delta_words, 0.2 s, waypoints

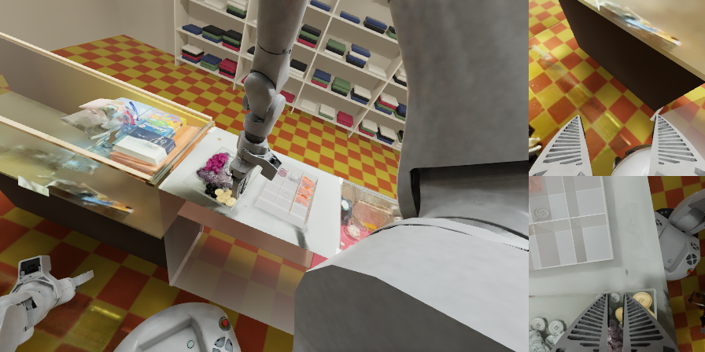R 70 567 458, 1 100 0, -47 0 -88, 24. L -392 832 211, -24 87 42, 87 1 48, 119. Base. Head -34 51. Camera 586, 20 70 69, 96 -27 0

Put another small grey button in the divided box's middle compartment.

R down 2 tipaway 0 open 1 L right 0 tipaway 0 B500500500 E501499
